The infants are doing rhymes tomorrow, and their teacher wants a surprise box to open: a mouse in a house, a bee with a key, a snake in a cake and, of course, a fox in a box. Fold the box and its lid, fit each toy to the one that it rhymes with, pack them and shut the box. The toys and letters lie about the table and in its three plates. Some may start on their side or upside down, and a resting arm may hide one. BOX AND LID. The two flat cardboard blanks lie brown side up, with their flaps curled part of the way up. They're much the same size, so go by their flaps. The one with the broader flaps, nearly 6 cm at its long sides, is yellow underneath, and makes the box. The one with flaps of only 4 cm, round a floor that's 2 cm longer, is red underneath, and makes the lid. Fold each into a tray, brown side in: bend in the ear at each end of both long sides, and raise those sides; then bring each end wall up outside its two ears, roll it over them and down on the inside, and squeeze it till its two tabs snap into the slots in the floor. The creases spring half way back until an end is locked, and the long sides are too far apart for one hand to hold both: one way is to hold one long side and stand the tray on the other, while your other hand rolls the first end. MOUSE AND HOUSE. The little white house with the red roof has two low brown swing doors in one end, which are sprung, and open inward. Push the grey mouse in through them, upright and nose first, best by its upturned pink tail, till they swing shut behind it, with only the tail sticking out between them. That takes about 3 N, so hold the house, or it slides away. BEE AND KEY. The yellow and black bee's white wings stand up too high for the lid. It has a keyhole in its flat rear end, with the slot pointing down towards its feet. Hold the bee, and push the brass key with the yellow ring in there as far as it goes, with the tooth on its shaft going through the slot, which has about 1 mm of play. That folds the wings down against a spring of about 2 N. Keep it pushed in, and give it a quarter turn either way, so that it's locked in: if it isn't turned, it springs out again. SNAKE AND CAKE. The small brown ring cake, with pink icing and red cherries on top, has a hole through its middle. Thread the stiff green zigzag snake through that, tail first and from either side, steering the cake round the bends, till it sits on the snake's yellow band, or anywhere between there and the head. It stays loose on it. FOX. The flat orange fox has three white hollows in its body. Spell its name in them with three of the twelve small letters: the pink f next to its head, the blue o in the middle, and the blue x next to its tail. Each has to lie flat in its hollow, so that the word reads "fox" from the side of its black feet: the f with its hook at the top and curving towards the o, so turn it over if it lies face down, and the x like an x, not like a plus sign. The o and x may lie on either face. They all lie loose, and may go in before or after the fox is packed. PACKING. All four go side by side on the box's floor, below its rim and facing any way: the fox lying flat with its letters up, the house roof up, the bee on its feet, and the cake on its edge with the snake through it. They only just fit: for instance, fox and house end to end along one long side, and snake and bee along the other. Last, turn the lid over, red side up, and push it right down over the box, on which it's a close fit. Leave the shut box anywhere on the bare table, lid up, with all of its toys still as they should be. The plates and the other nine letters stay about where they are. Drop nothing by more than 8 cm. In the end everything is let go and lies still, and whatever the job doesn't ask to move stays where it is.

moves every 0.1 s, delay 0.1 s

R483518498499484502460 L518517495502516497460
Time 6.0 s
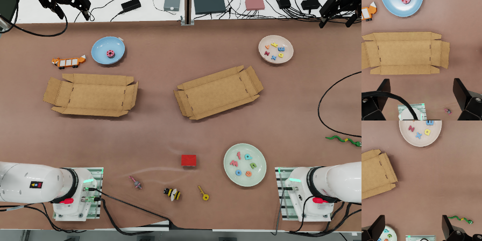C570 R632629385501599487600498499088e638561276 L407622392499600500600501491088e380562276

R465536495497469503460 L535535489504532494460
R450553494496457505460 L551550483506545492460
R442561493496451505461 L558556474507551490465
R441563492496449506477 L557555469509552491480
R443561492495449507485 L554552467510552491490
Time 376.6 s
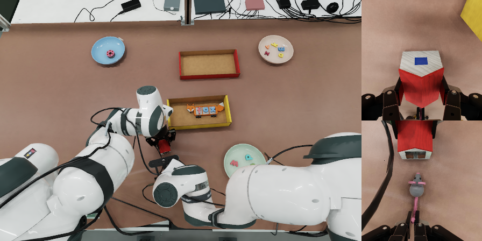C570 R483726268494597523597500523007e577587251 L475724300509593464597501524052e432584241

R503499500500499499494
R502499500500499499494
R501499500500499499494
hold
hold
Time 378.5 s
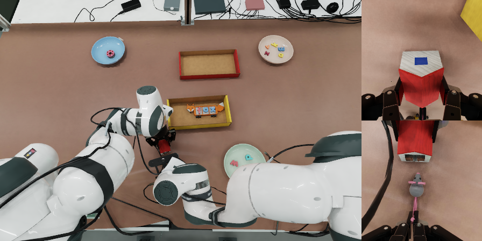C570 R484726270495597524596498528006e578587251 L475724300509593464597501524052e432584241

R495497515504495502494
R495498515504496502494
R494498514503497502494
R494498515503497502494
R494499512503497503494
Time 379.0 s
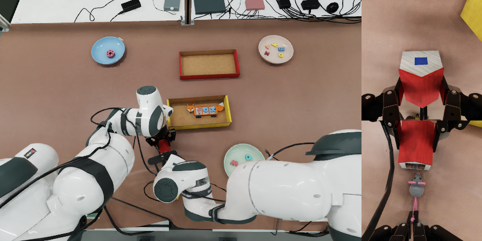C570 R483725273495597525595497531006e578586252 L475724300509593464597501524052e432584241

R493499510503498503494
R494499507503498503494
R495500506503498502494
R495500506503498502494
R495500506503498502494
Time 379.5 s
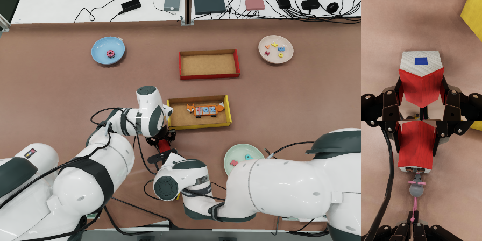C570 R483725274494597525595497532006e578586252 L475724300509593464597501524052e432584241

R496500505502499502494
R497501504
R499502502
R500502501
R500502500
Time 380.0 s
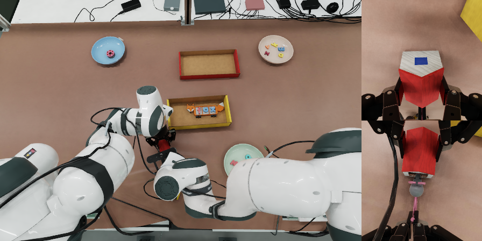C570 R482724276492596527594498534006e578586252 L475724300508593464597501524052e432584241

R500502500
R501502500
R501502500
R501502500
hold
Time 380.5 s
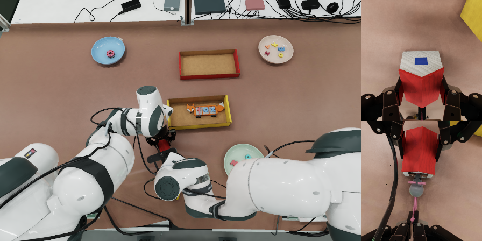C570 R482725276492596527594499533006e578586252 L475724300508593464597501524052e432584241

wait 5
R500500501
R499500503
R499500504
R499500506
R498500507
R498500508
R498500507
R498500507
R498500507
R498500507
R498500506
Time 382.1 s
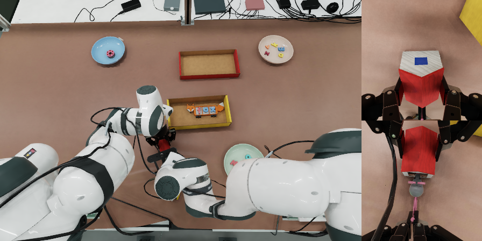C570 R482725276492596527594499533006e578587252 L475724300509593464597501524052e432584242

R498500505
R499500502
hold
R498499497
R498499496
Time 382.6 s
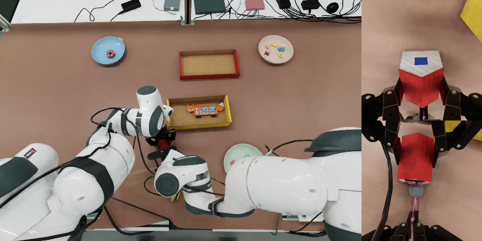C570 R482725279492596528595498532006e577587253 L475724300508593464597501524052e432584242

R498499496
R498499496
R498499497
R498499497
R499499498 L501499502
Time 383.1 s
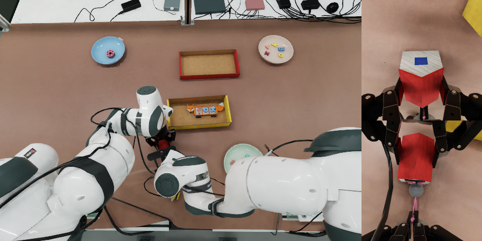C570 R482725278492596527594498533006e577587253 L475724300508593463597501524052e432584242

R499499498 L501499502
R499500498 L501499502
R499500498 L501499502
R498501498 L501499502
R496502498 L501499502
R495504499 L501499502
R494505499 L501499502
R494505499 L501499502
R495505499 L502499502
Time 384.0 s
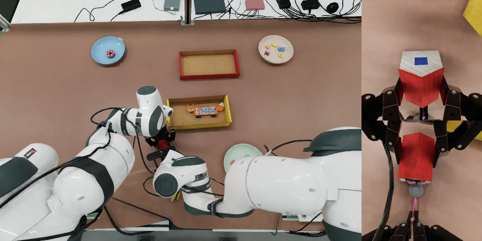C570 R481725278493596527594498533006e577587253 L475724300508593463597501524052e432584242

R495505500 L502499501
R495505501 L503499501
R495504503 L503499501
R495503504 L503499500
R495502505 L503500500
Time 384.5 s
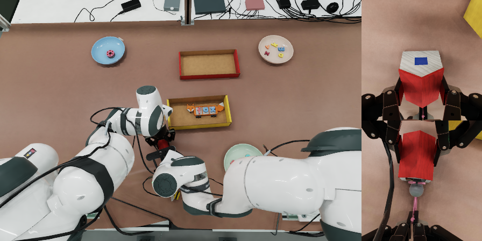C570 R481726278493596527595498532006e576588253 L474724300508593463597501524052e432584242

R495502506 L503500499
R495503505 L503500499
R495502505 L503500499
R495502505 L503500499
R496502505 L503500499
R496502505 L503500499
R496502505 L503500499
R496502505 L503500499
R496502505 L503500499
R496502505 L503500499
R496502505 L503500499
R496502505 L503500499
R496502505 L503500499
R496502505 L503500499
R497502503 L503500499
R497502500 L503500499
R498502497 L503500499
R499502495 L503500499
R499502495 L503500499
R499502495 L503500499
R499502495 L503500499
R499502495 L503500499
R499502495 L503500499
R499502495 L503500499
R499502496 L503500499
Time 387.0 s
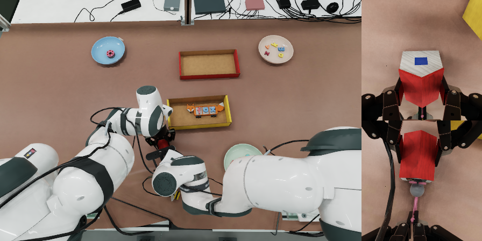C570 R480726278493596527595498533006e576588254 L475724300508593464597501524052e432584241

R499502497 L503500500
R499502497 L502500500
R499502497 L502500500
R499502497 L502500500
R499502497 L502500500
R499502497 L502500500
R499502497 L502500501
R499502497 L502500501
R499502497 L502500501
R499502497 L502500501
R498502498 L502500501
R497503499 L502500501
R497503499
R497503499
R497503501
R497503503
R496503504
R496503506
R496503508
R495503509
R495503509
R495503509
R495503509
R495503509
R495503509
R495503509
R495503509
R495503509
R495502509
R496502509
R496503509
R496502509
R496502509
R496502507
R497502505
R497502502
R498501500
R499501498
R499501495
R499501495
R499501495
R499501496
R499501496
R499501496
R499501496
R499501497
R499501497
R499501497
R499501497
R499501497
R499500497
R499500497
R499500497
R499500497
R499500497
R499502498
R499503499
R499503499
R499503499
R499503501
R498503502
R498503504
R498503506
R497503507
R497503509
R497503510
R496503512
R496503512
R496503512
R496503512
R496503512
R496503512
R496503512
R496503512
R496503512
R496503512
R496503512
R497503512
R497503512
R497503512
R497503509
R498502506
R499502504
R499501501
R500501498
R501500495
R501500495
R501500496
R501500496
R501500496
R501500496
R501500496
R501500496
R501500497
R501500497
R501500497
R501500497
R501500497
R501500497
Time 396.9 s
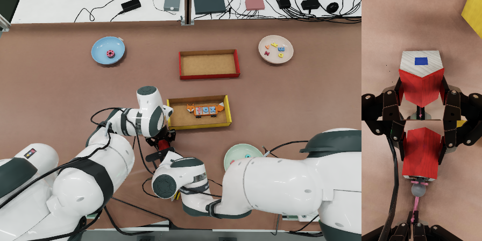C570 R480727277493596527594498533006e576589253 L475724300508593464597501524052e432584241

R501501498
R502502499
R502503501
R503504503
R503502504
R503501505
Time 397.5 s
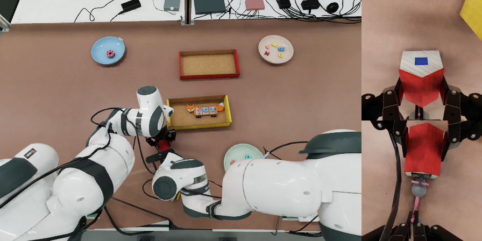C570 R480727276492596527594498533006e576589252 L475724300508593464597501524052e432584241

R503501507
R502501509
R502501510
R502501512
R501501513
R501501515
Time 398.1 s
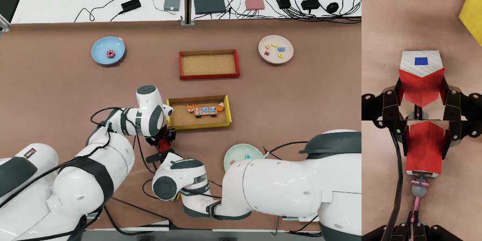C570 R480727276492596527594498533006e576589253 L476724300509593464597500525052e432584242

R501501517 L499501499
R500501518 L499501499
R500501518 L499501499
R500501518 L499501499
R500501518 L499501499
R500501518 L499501499
R500501518 L499501499
R500501518 L499501499
R500501518
R500501518
R501501518
R502501517 L497500501
R502501516 L498500500
R502501515 L498500499
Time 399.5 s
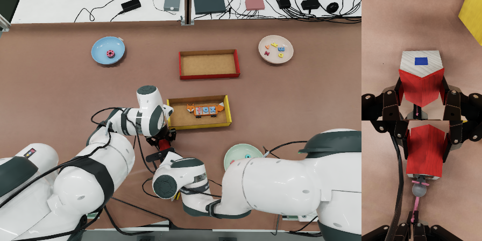C570 R479727277492596526594499533006e576589253 L476724300509593463597500524052e432584242

R502501515 L498500499
R502501515 L498500499
R502501515 L498500499
R502501515 L498500499
R503501515 L498500499
R503501515 L498500499
R503501515 L498500499
R503501515 L498500499
R503501515 L498500499
R503501512 L498500499
R504500510 L498500499
R504500508 L498500499
R505499506 L498500499
R505499504 L498500499
R506498502 L498500499
R507497500
R507497498
R508497499
R508497500
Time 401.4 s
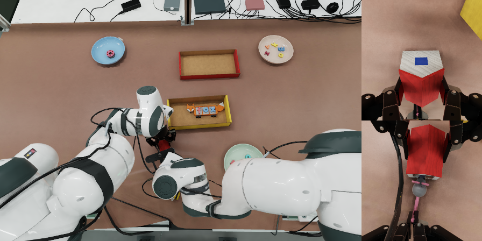C570 R479727276491596526594500533006e576589253 L475724300509593463597501524052e432584241

R508497501 L499500502
R508497501 L499500503
R508497501 L499500503
R508497501 L499500503
R508497501 L499500503
R508497501 L500500503
R508497501 L500500502
R507497501
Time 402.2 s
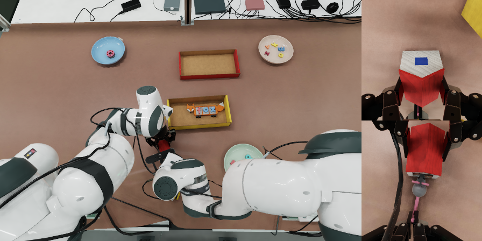C570 R480727275491596527594499534006e576589252 L475724300509593463597501524052e432584241

R506497503
R505497503
R504497503
R503497503
R501498503
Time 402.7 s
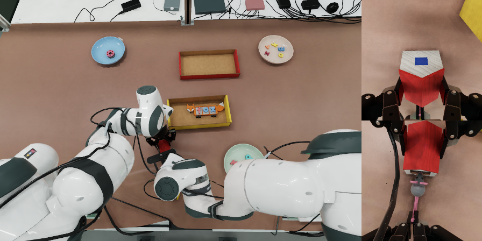C570 R481727275492596527594499533006e576588252 L476724300509593463597500524052e432584241

R500498502
hold
hold
hold
hold
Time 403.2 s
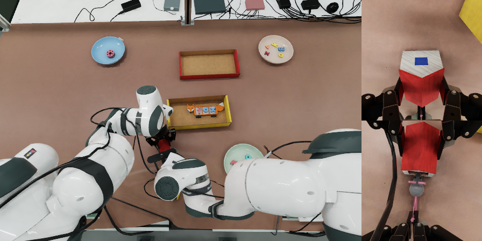C570 R482726276492596527594498533006e577588252 L475724300509593464597500524052e432584241

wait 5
R498501500500501500514
R498501500500501500508
R498501500500501500508
R497501498
R498502497
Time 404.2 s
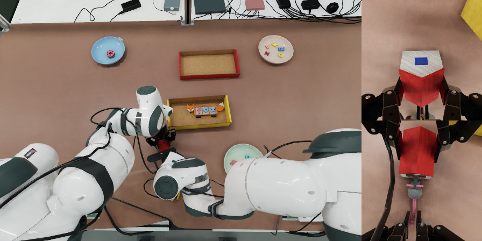C570 R482726277493596527595498532013e577588253 L475724300509593463597501524052e432584241

R498502496
R499503496
R499503497
R499503498
R499503499
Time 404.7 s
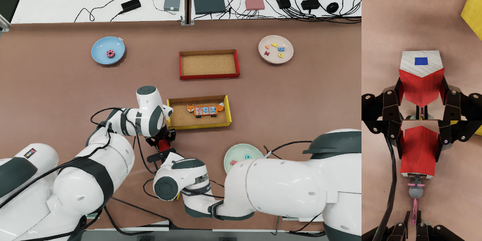C570 R481726276493596527595498532013e577588252 L475724300509593463597501524052e432584241

R499503499
R499503499
R499502499
R498501499500500501486
R498501499500500501486
R498500499500500501488
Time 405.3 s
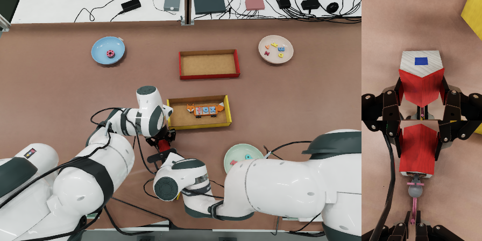C570 R482726276493596527595498532009e577588252 L475724300509593463597501524052e432584241

R498500499500499501494
R498500500500499500494
R498500500500499500494
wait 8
R499498500501501500494 L501501501
R498496500503503500494 L501502501
R498496502503503500494 L501502501
R498496504503503500494 L501502501
R498496506502502500494 L501502501
R498496508502502500494 L501502501
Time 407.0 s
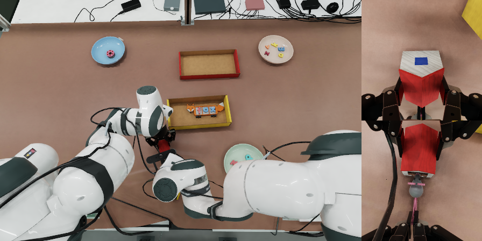C570 R481726276493596528595498531006e576588252 L475724300508593463597501524052e432584241

R498496508502502500494 L502502500
R499496508502502500494 L502502500
R499496508502502500494 L502502500
R499496507502502500494 L502502500
R499496507502502500494 L502502500
R499496507502502500494 L502502500
R500496507 L502502500
R500496505 L502502500
R501496503 L502502500
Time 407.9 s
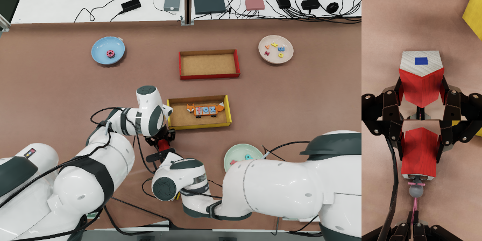C570 R480726277493595529595498530006e576589252 L475724300508593463597501524052e432584242

R502497502 L502502499
R503499501 L502502499
R504500500 L502502499
R504501499 L502502499
R504501499 L502502499
R504501499 L502502499
R504501499 L502502499
R504501499 L502502499
R504501499 L502502499
R505501499 L502502499
R506501500 L502502499
R505501501 L502502499
R505501502 L501502499
R505501503 L501502499
R504501504 L501502499
R504501504 L501502499
R504501504 L501502499
R504501504 L501502499
R504501504 L501502499
R504501503 L501502499
R504501503 L500502499
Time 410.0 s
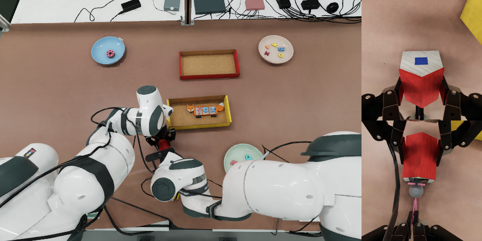C570 R480725278493595530596497529006e576589251 L475724300508593464597501524052e432584242

R503500502 L500502498
R502500502 L499502498
R502500501 L498501498
L498501498
L498501498
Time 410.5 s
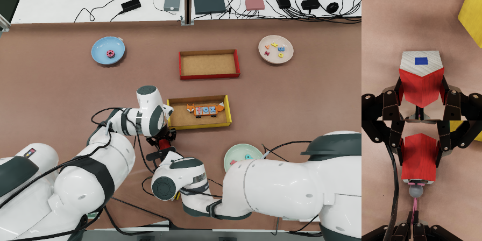C570 R481726279494595530596497529006e576589252 L476725301509593464597500525052e432584242

L497501498
R500499498 L497501498
R498498497 L497501498
R496498497 L497501498
R495498497 L497501498
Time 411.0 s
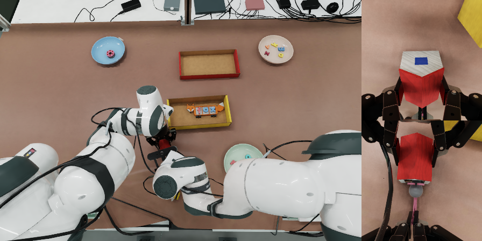C570 R482726279494595530596497529006e576588252 L476725301509593464597500525052e432584242

R495498497 L497501498
R495498497 L497501498
R495498498 L497501498
R495498498 L497501498
R495498498 L497501498
R495498498 L497501498
R495498498 L497501498
R495498499 L497501498
R495499499 L497501498
R496499500 L497501498
R496499500 L497501498
R495499500 L497501498
R495499501 L497501498
R496499502 L497501498
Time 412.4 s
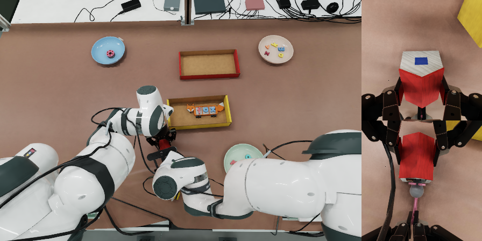C570 R481726279494595530596497529006e577588252 L476725301509593464597500524052e432584242

R496500502 L498501498
R496500503 L498501498
R496500504 L498501498
R496500504 L498501498
R496500504 L498501498
R496500504 L498501498
R496500503 L498501498
R496500503 L498501498
R497501502 L498501498
R502504501 L498501498
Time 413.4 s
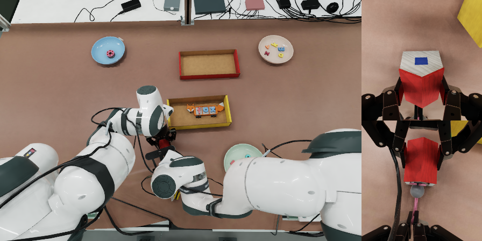C570 R480724279493595530595498530006e576588253 L476725301509593464597500524052e432584242

R506507502 L498501498
R507508502 L498501498
R507507502 L498501498
R506506502 L498501498
R505503501 L498501498
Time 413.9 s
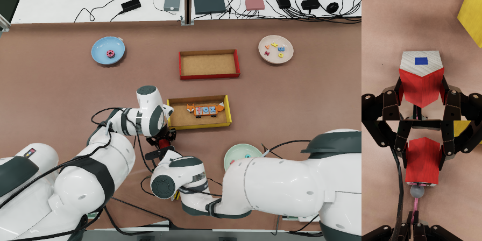C570 R479725279493595530595498530006e576588252 L476725301509593464597500524052e432584242

R504501501 L498501498
R504501501 L498501498
R504501501 L498501498
R503501503 L498501498
R503501505 L498501498
R503501505 L498501498
R503500505 L498501498
R504500506 L498501498
R504500506 L498501498
R505500506 L498501498
R505499506 L498501498
R505499506 L498501498
R505499506 L498501498
R505499506 L498501498
R505499506 L498501498
R505499506 L498501498
R504499506 L498501498
R503498506 L498501498
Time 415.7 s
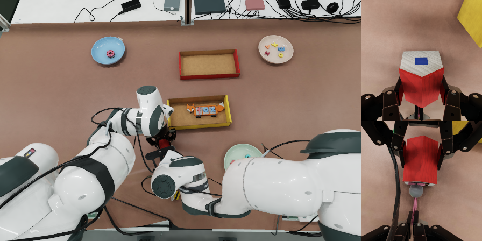C570 R480726280493595530595497530006e576589252 L476725301509593464597500524052e432584242

R503498506 L498501498
R503498506 L498501498
R503498506 L498501498
R503498506 L498501498
R503498506 L498501498
R503498505 L498501498
R503498505 L498501498
R503498505 L498501498
R503498505 L498501498
R503498505 L498501498
R504498505 L498501498
R505498506 L498501498
R505498506 L498501498
R506498506 L498501498
R506498505 L498501498
R507498506 L498501498
R507497505 L498501498
R506497505 L498501498
R505497505 L498501498
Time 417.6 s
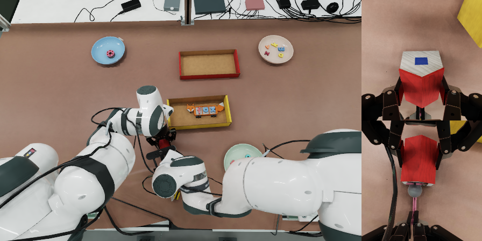C570 R480726280493595530595498530006e576588253 L476725301509593464597500524052e432584242

R505496505 L498501498
R505496505 L498501498
R505496504 L497501497
R504496503 L497501496
R502496502 L496501496
R500497500 L496501496
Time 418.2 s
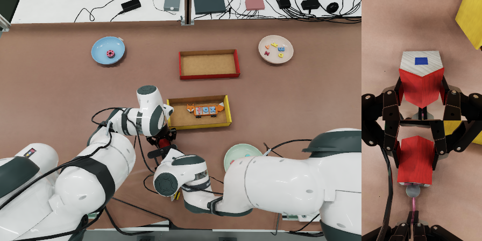C570 R482726282494595530596497529006e577588253 L476725301509593464597500524052e432584242

R497498494 L496501496
R496498491 L496501495
R496498491 L496501495
R496498491 L496501495
R496498491 L496501495
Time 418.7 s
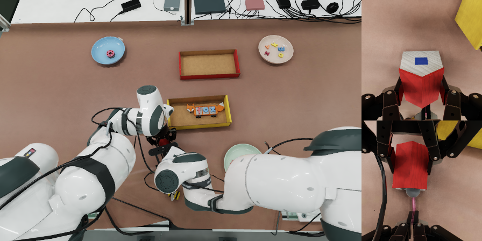C570 R483726283494595530596497528006e577587253 L476725301509593464597499524052e432584242

R496499492 L496501495
R496499494 L496501495
R497499497 L496501495
R497500500 L496501495
R498500502 L496501495
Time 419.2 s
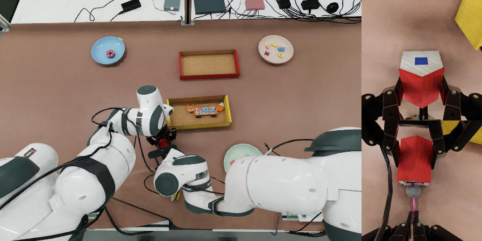C570 R482725281493595529596498530006e577587253 L476725301509593464597499524052e432584242

R498501503 L496501495
R498501503 L496501495
R498501503 L496501495
R498501503 L496501495
R499501503 L496501495
R499502503 L496501495
R500502503 L496501495
R500502503 L496501495
R500502502 L496501495
R500502502 L496501495
R500502502 L496501495
R500502502501502501494 L496501495
R500503502500503501494 L496501495
R501503503500504501494 L496501495
